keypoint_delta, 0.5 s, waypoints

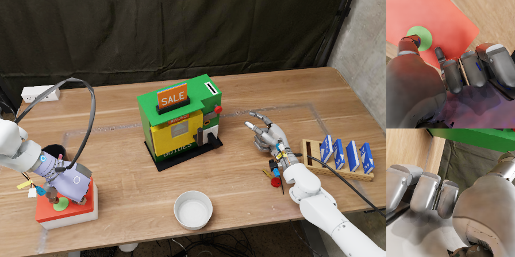R 188 760 651, -93 -7 37, -28 -52 -81, 95, tips -76 -106 229, -77 -221 229, -30 -142 132, -9 -145 129, 10 -152 121. L -369 777 373, -49 84 24, 87 45 20, 33, tips -57 151 216, -55 193 217, -24 157 120, -4 160 116, 15 166 107. Camera 876, 0 77 64, 100 0 0

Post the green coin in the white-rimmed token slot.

L501504500502502499494497497t500500500i500500500
